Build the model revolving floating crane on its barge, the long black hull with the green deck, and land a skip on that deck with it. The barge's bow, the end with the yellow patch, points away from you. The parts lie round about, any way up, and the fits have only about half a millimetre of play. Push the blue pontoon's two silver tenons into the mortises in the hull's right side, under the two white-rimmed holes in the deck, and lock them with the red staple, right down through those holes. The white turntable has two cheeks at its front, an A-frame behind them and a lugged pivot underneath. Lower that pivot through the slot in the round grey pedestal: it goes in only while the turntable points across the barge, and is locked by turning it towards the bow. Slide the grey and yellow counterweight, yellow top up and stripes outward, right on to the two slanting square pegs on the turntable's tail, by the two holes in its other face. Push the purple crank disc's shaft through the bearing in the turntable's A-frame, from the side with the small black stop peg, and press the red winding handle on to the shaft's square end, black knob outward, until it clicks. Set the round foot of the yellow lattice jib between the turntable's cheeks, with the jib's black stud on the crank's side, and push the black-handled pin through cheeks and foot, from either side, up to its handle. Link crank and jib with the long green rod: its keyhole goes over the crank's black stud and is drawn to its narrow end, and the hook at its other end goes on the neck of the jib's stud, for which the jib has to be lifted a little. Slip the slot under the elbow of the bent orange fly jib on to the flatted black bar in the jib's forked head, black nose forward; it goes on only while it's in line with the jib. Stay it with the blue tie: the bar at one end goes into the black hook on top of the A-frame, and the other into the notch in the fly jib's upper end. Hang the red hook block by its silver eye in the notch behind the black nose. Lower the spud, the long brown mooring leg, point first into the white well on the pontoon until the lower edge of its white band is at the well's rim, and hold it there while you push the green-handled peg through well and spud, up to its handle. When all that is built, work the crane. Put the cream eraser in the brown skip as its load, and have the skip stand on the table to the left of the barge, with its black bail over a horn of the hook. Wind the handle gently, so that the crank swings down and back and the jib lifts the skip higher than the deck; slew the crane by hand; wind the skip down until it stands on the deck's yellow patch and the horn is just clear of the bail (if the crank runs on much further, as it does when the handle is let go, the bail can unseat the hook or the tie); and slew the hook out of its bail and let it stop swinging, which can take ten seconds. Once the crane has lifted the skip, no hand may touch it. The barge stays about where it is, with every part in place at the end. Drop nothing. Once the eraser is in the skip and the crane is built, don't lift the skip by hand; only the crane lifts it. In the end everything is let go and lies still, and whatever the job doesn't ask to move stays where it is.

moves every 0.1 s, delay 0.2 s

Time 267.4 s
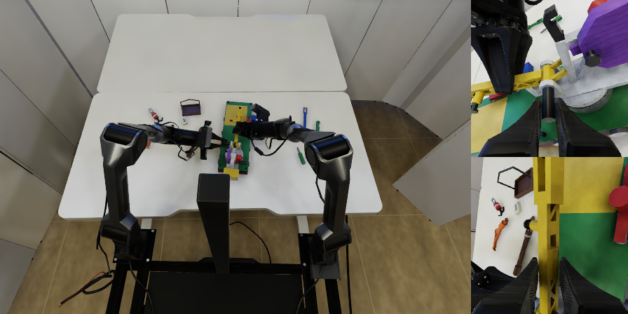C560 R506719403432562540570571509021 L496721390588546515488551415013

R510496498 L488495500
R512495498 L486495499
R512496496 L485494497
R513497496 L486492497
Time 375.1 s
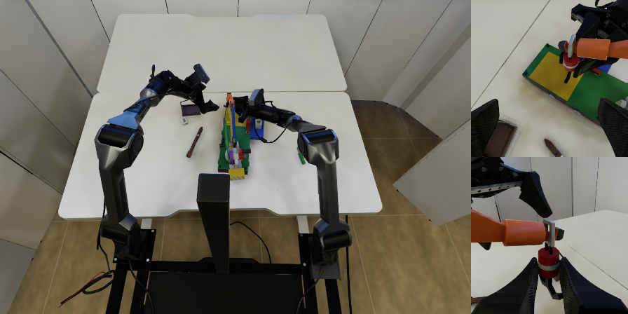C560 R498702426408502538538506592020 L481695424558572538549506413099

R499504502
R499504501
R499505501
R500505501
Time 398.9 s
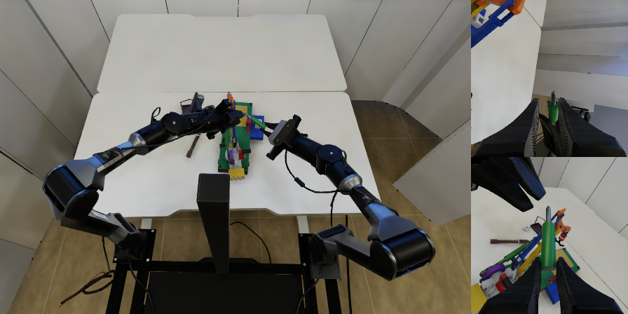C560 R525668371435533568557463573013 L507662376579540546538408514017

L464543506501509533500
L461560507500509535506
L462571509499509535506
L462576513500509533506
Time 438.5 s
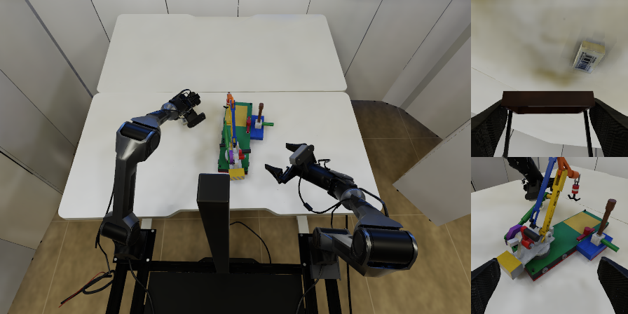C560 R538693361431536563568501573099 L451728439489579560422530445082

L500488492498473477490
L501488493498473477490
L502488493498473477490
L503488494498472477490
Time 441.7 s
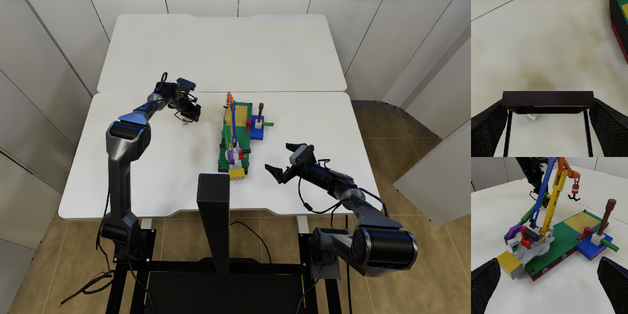C560 R538693361431536563568501573099 L457723431518591536590500456082

hold
hold
L502502499497491495490
L504502499495482489490
L505502499493475484490
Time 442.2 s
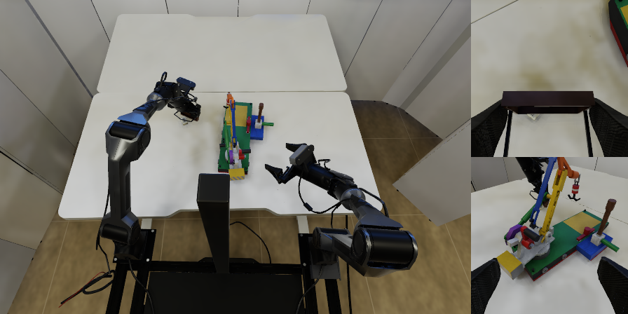C560 R538693361431536563568501573099 L457723431518591537590499456082

L506503499491473482490
L506504499490473482490
L506504499490473482490
L506506500490473483490
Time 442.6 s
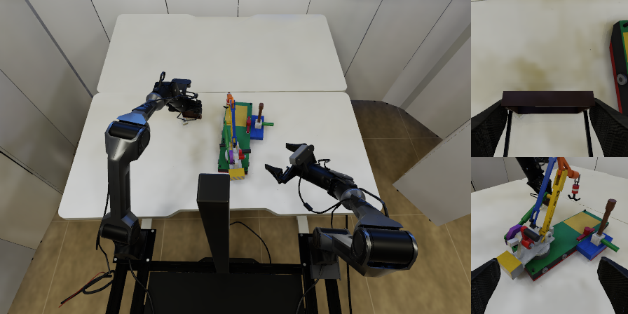C560 R538693361431536563568501573099 L459722430523590536597482482082

L506507500489473483490
L506509500488474483490
L507509501488474483490
L507509501488474483490
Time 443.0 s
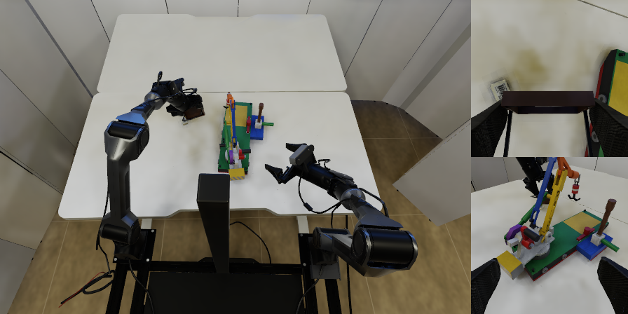C560 R538693361431536563568501573099 L461722430529589535592464515082

L507509501487474482490
L507508501487474482490
L506508501487474483490
L507508501486475483490
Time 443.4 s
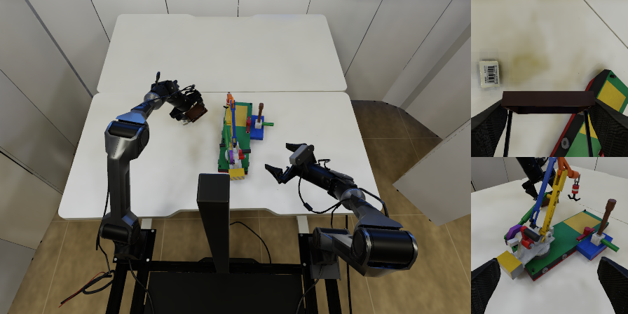C560 R538693361431536563568501573099 L463723431536587534574452547082

L507508501486475483490
L507509502485475482490
L507509502485475482490
L507509502485476482490
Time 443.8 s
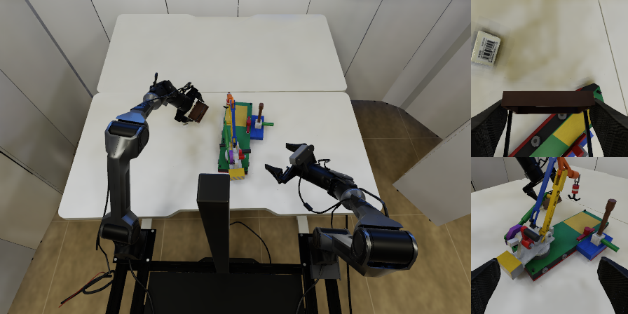C560 R538693361431536563568501573099 L465723431542585533546449572082

L507509502485476482490
L507509503485476482490
L507509504484476482490
L506510505484476482490
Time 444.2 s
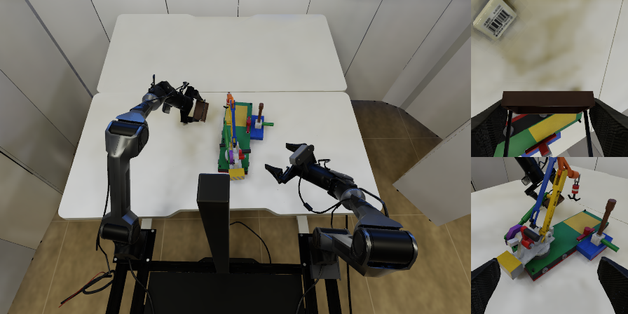C560 R538693361431536563568501573099 L467724432550580533509457590082

L506510505484476482490
L506510506484477482490
L506511507484477481490
L505516507485479482490
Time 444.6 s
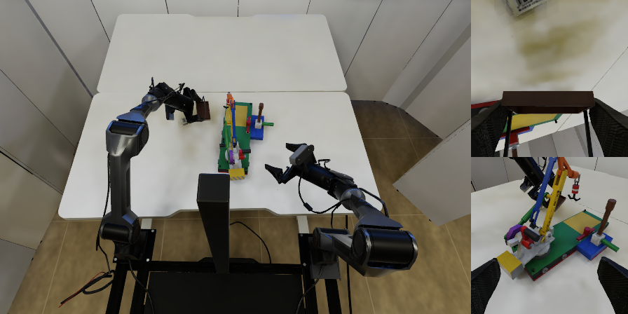C560 R538693361431536563568501573099 L469725433555577533481473594082

L505519508486480483490
L503528506490486489490
L502536504493492493490
L501530501496497497490
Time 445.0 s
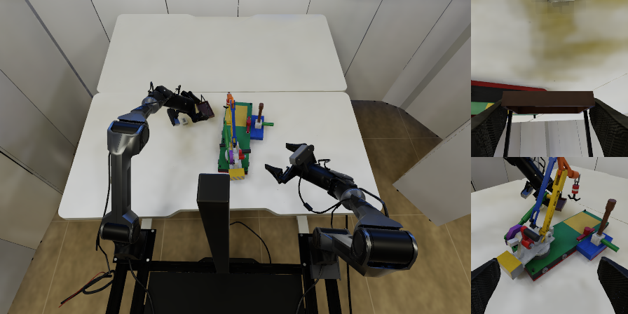C560 R538693361431536563568501573099 L471728435561571535455494589082

L500521499
L499512498
L499509498
L500508498
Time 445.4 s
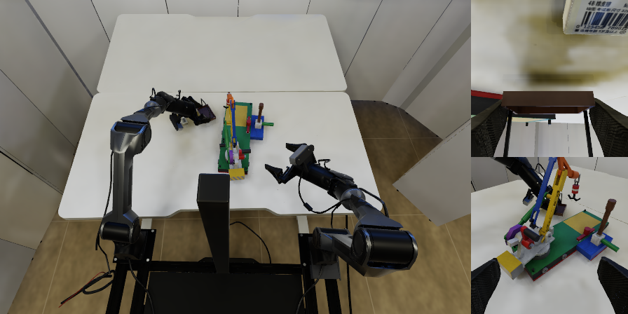C560 R538693361431536563568501573099 L471734436562570536450500587082

L500507498
L500504498
L500502499
hold
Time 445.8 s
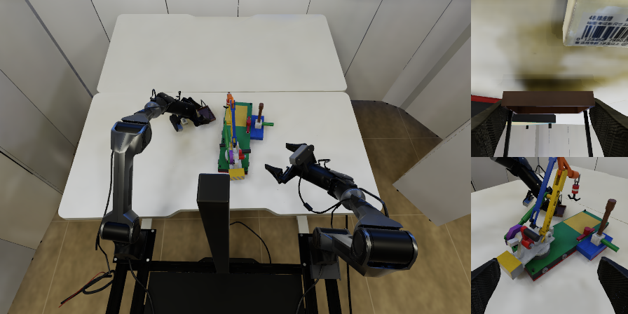C560 R538693361431536563568501573099 L471736435562570535451500587082

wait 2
L501502500
L502505500
L502507500
L502507500
L501506500
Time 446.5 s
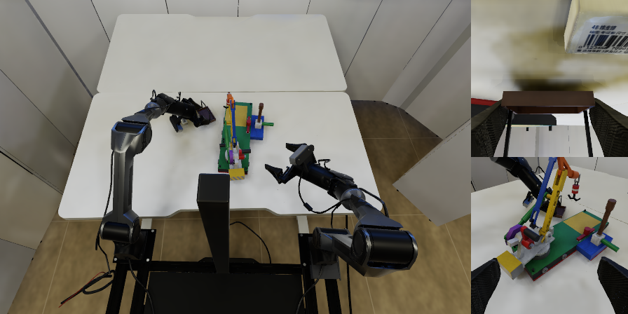C560 R538693361431536563568501573099 L471737435562570535451500587082

L501504500
L501502500
hold
hold
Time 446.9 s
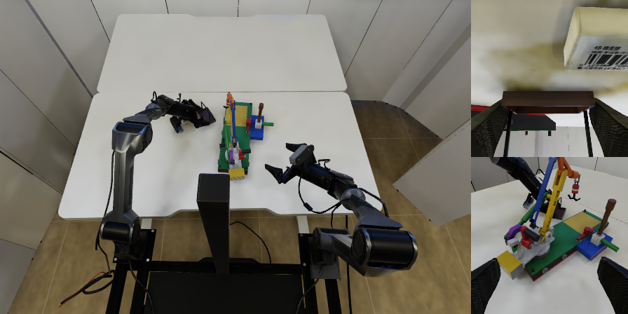C560 R538693361431536563568501573099 L471739436562570536450500587082

hold
L500500500500500500514
L500500500500500500512
L491491495500500500507
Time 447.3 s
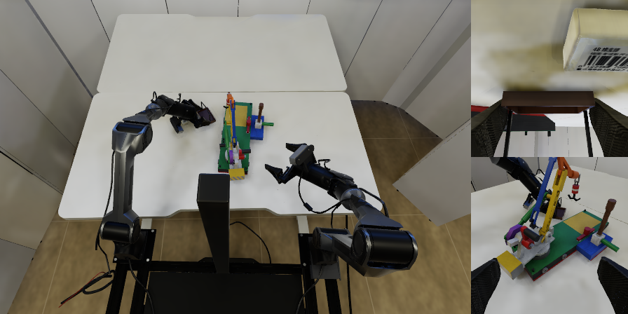C560 R538693361431536563568501573099 L471739436561570536450500587083

L483483490
L479477485501504504500
L478473483503507508500
L483480480505514514500
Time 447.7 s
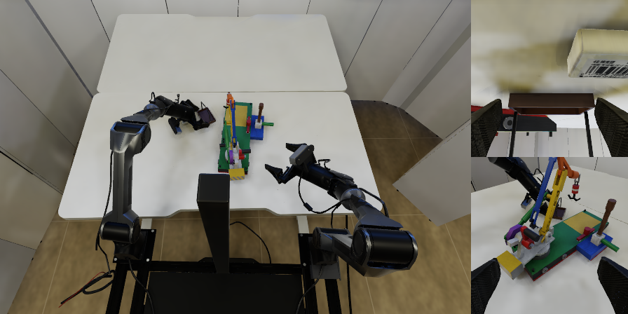C560 R538693361431536563568501573099 L468738434561571535450500587092

L488489477505519520500
L490496477506523524495
L491499477506526527495
L493499479507527529487
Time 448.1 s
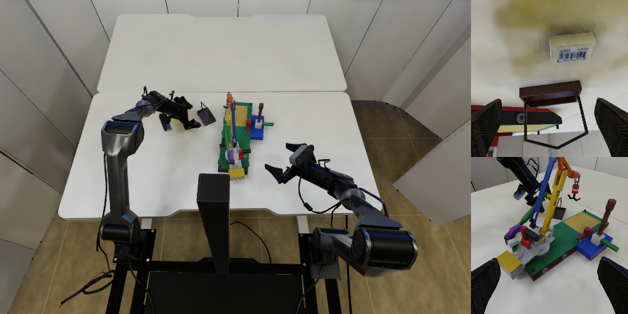C560 R538693361431536563568501573099 L461733429554578532462488592091

L492498482508528529489
L492497485509528529484
L491496488509528529488
L491494491509527529484
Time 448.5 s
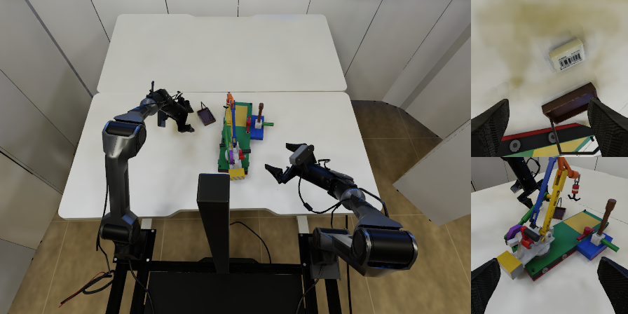C560 R538693361431536563568501573099 L458733423537589526496474596075

L492492493509527528489
L492490495509528528484
L493488497509528528488
L493486500509528528489
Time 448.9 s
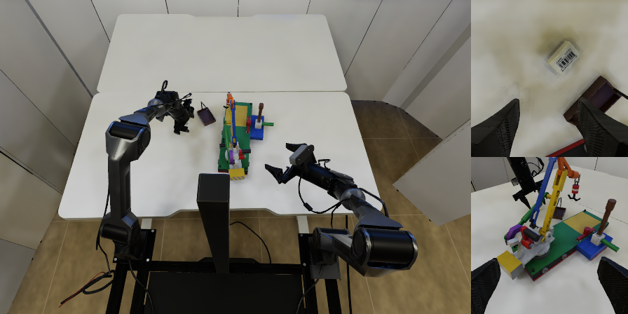C560 R538693361431536563568501573099 L456733420517595526533470589054

L494485501509528528494
L495485503509527528500
L495484504509527528500
L495486507508523525500
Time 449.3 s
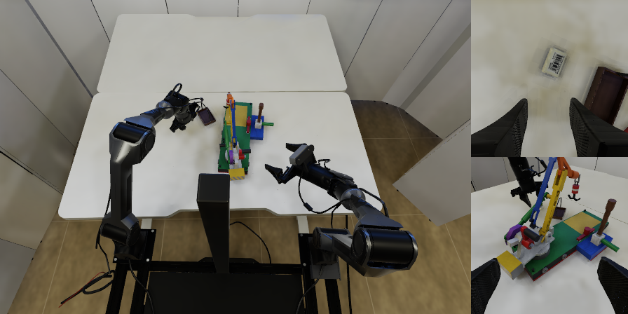C560 R538693361431536563568501573099 L454731420498595532567477571040

L496489509508521522500
L494498513506514515500
L493508515505509510500
L495508512503505506500
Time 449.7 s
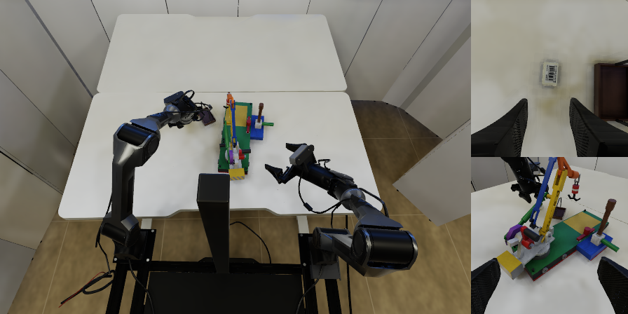C560 R538693361431536563568501573099 L452728422483589543587494548040

L497505508502503503500
L498500505
L499497505
L499497504
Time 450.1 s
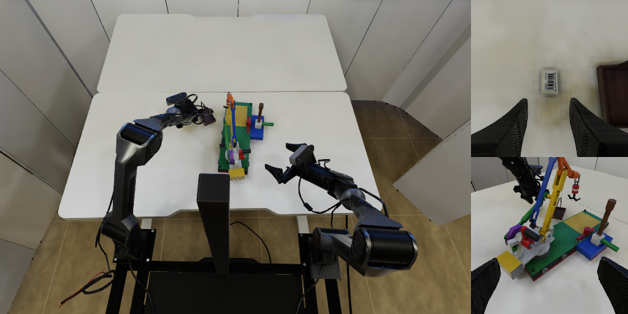C560 R538693361431536563568501573099 L452731424481588544590497544040

L498497504
L499497503
L499498503
L500498502
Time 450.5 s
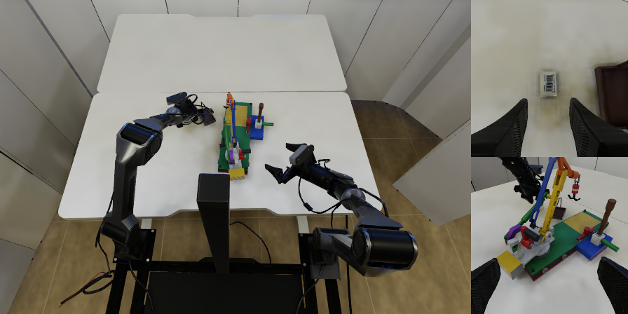C560 R538693361431536563568501573099 L452731424481587545590497543040

hold
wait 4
L498508504
L497514507
L496515507
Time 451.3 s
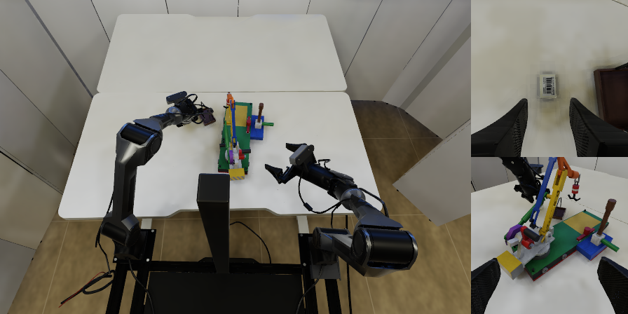C560 R538693361431536563568501573099 L451731425481587546590497543040

L496514507
L497511507
L498510506500499500500
L498509505
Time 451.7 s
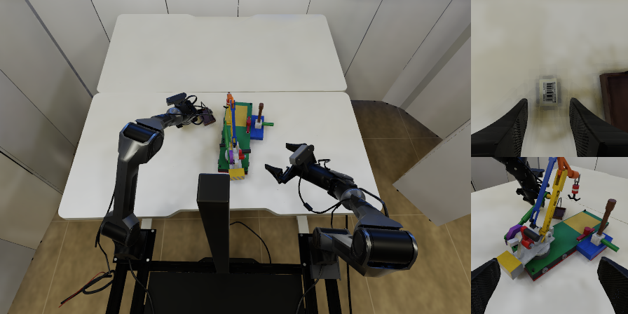C560 R538693361431536563568501573099 L450735427481587546590497543040

L498507504
L498507504
L498507504
L498507504
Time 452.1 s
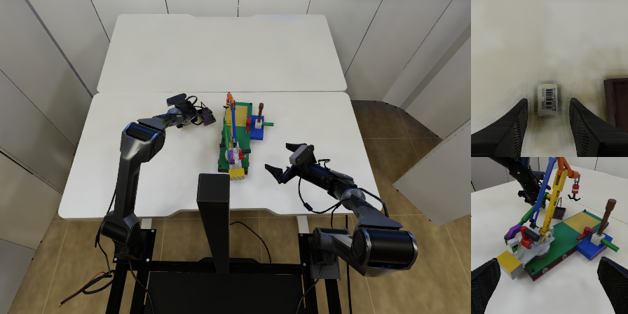C560 R538693361431536563568501573099 L450738429481587546590497544040

L499505502
L499503501
L500501500500500500470
L500501500500500500470
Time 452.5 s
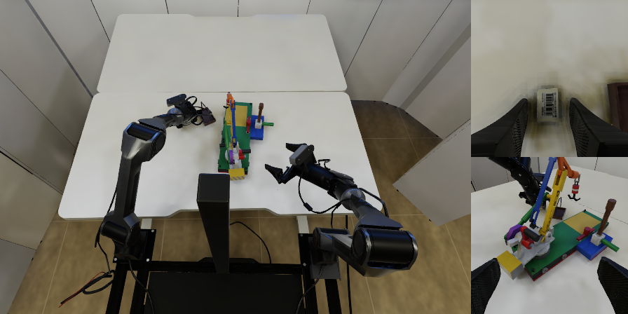C560 R538693361431536563568501573099 L449740430481587546590497544040

L500501500500500500484
L500501500500500500490
L500501500500500500490
L500500500500500500490
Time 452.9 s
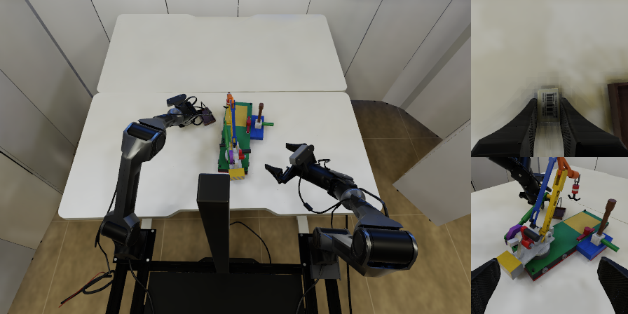C560 R538693361431536563568501573099 L449740430481587546590496544020

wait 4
L501488499
L501475499
L501467495496506503490
L499460492493512507490
L498465488488519510490
L497473485484523511490
L498483482482527510490
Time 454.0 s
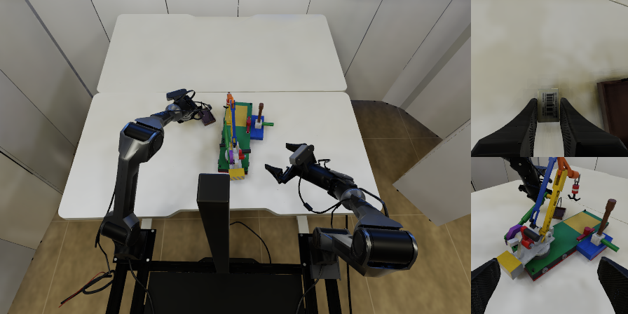C560 R538693361431536563568501573099 L449732430481588544593502537020

L499488481480529509490
L500493482481531507490
L502494483481532505490
L504499484482533503490
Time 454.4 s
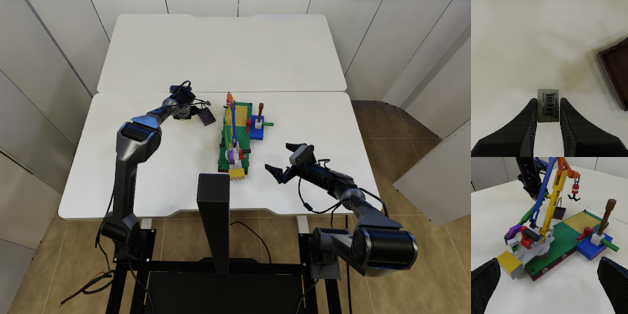C560 R538693361431536563568501573099 L449727425481593532598517506020

L505502485482534500490
L508508487484535497490
L509511489485535495490
L513513494488535492490
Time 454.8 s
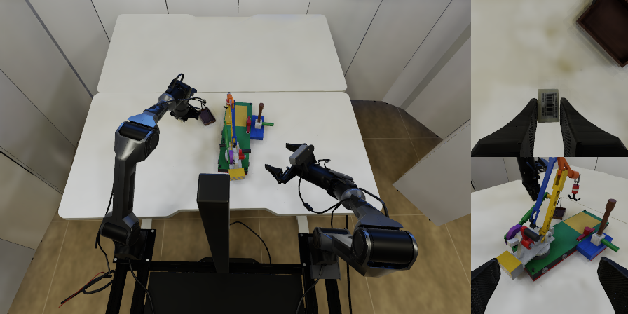C560 R538693361431536563568501573099 L449726422488597520593518467020

L517513498491536489490
L523512506497534484490
L528511514502532481490
L535505524508526478490
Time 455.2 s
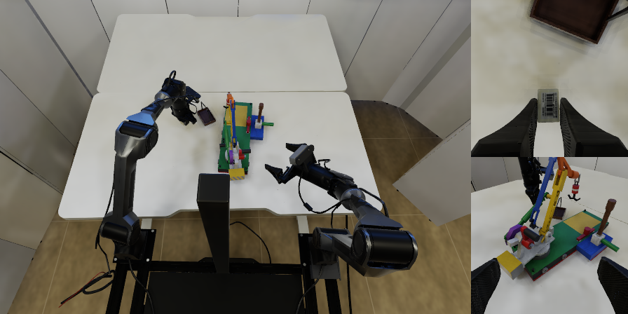C560 R538693361431536563568501573099 L453731422503599511574505433020

L541499534514521476490
L544494536517514477490
L543491534517509479490
L532502523512505486490
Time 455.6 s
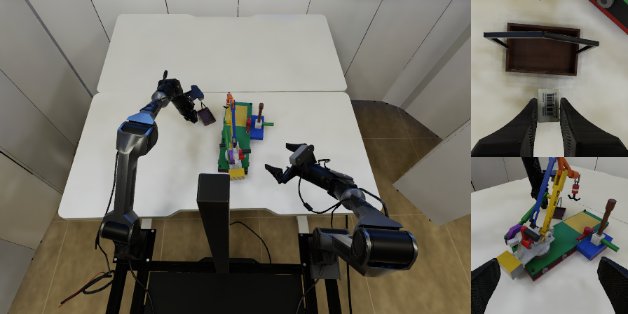C560 R538693361431536563568501573099 L465733431533593515551496414020

L521513514508503491490
L512513506504502495490
L508508501502501497490
L506502498
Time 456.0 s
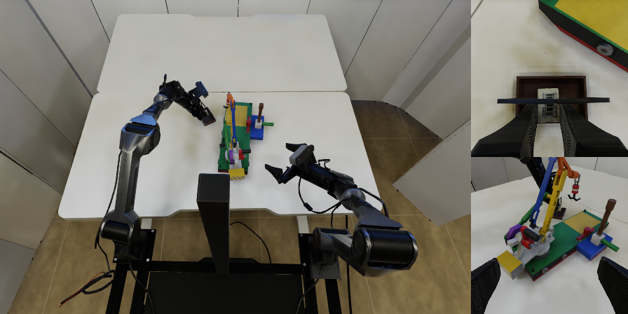C560 R538693361431536563568501573099 L471735437544587524548500412020

L505500497
L505499497
L505498497
L504497498
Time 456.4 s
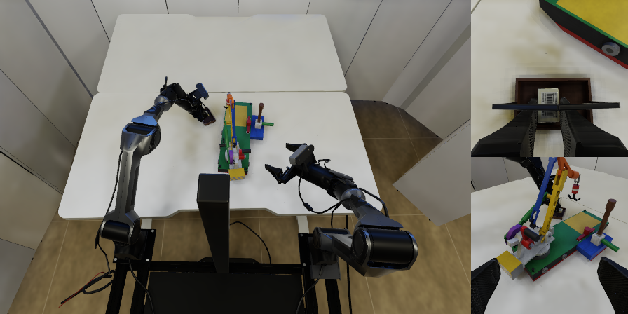C560 R538693361431536563568501573099 L472737438544586525548500412020

L503497499
L503497499
L502497499
L502497500
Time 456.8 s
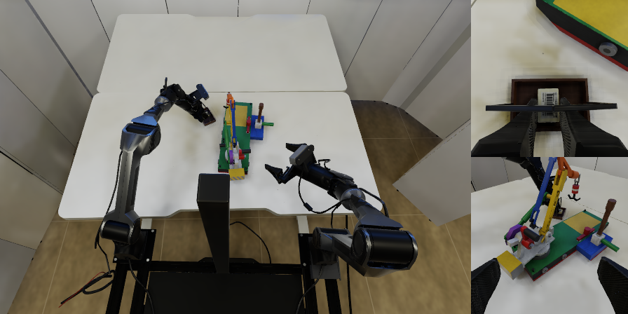C560 R538693361431536563568501573099 L472738437545586524548499412020

L501497501
L501498501
hold
hold
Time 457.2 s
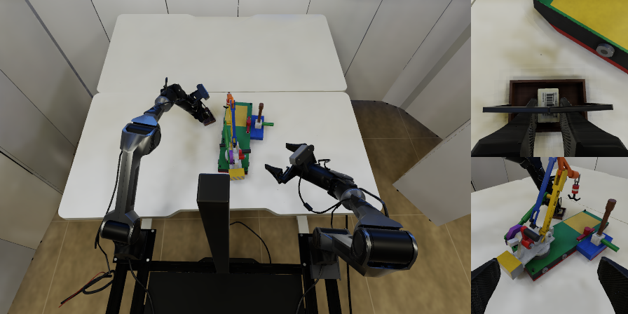C560 R538693361431536563568501573099 L473737437546586524548499412020

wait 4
L498501501501500499490
L497504501501500498490
L497506501
L496508500500499498490
L495509499
L495510498
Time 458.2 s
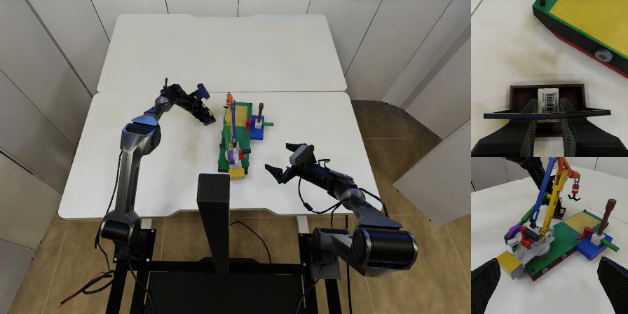C560 R538693361431536563568501573099 L474737437548584525547500412020

L494508499
L494507499
L494507499
L494507499
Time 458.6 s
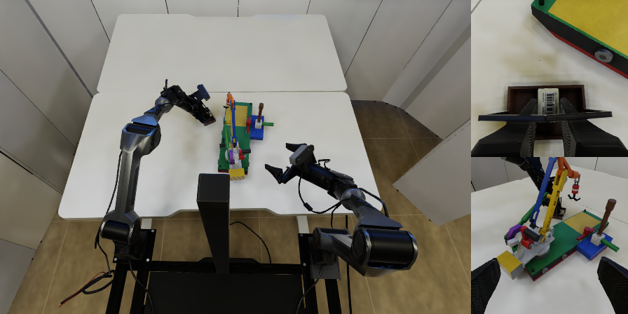C560 R538693361431536563568501573099 L474738437548584526547500412020

L494507499
L495506499
L497505499
L499504499
L500503499
L500503499
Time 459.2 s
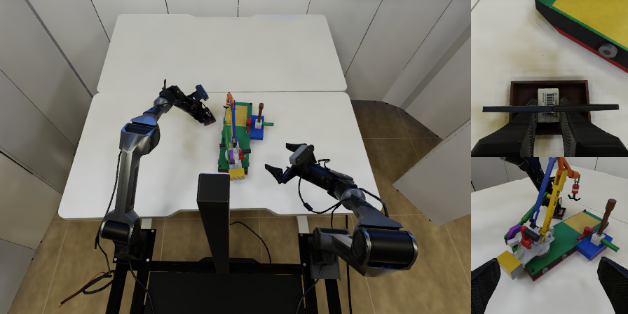C560 R538693361431536563568501573099 L473738437548584526548499412020

L500503499
L500502499
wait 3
R504498508499505502500 L500500500500500500514
R509495517498509503500 L500500500500500500508
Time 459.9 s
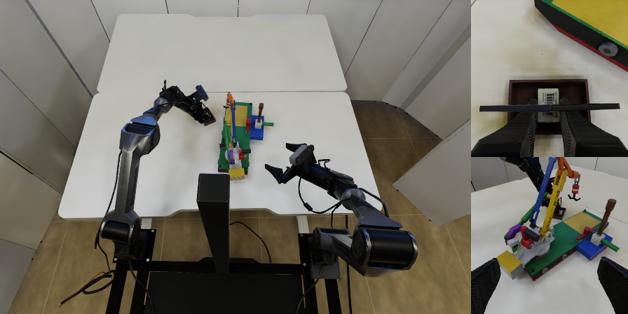C560 R538693361431536563568501573099 L473739437548584525548499412020

R517493529496517505500 L494490496
R522492538494522508500 L488479492
R529497544490528511500 L485466487501502496500
R534502547488532512500 L485455484503504491500
